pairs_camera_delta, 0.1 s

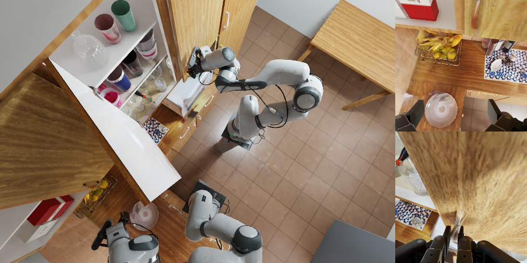R -51 -379 1168, -57 -4 82, 32 -93 17, 15. L -404 454 938, -45 -6 89, 47 -87 18, 89. Camera 1785, 0 -18 -98

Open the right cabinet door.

R: position x=+1 y=+0 z=+0 rotation rx=+0.0 ry=+0.0 rz=+0.0 grip=-15
